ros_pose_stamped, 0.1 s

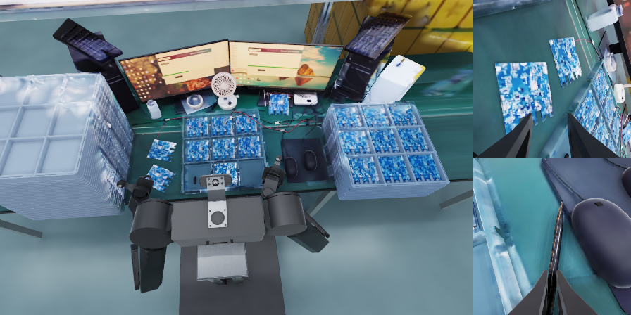R 339 -271 34, 65 -29 -70, -40 -92 1, 9. L 292 344 122, 79 2 -61, 55 -44 71, 35. Camera -198 -47 1250, 46 -2 -89, -7 -100 -1
right_pose: {position: {x: 0.3387, y: -0.2706, z: 0.0338}, orientation: {x: 0.904, y: -0.185, z: 0.376, w: 0.081}}
right_gripper: {position: 0.0086}
left_pose: {position: {x: 0.2918, y: 0.3437, z: 0.1217}, orientation: {x: 0.760, y: 0.477, z: 0.378, w: 0.227}}
left_gripper: {position: 0.0347}

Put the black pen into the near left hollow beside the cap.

right_pose: {position: {x: 0.3476, y: -0.2706, z: 0.0474}, orientation: {x: 0.905, y: -0.185, z: 0.374, w: 0.082}}
right_gripper: {position: 0.0040}
left_pose: {position: {x: 0.2917, y: 0.3437, z: 0.1215}, orientation: {x: 0.760, y: 0.477, z: 0.378, w: 0.226}}
left_gripper: {position: 0.0344}
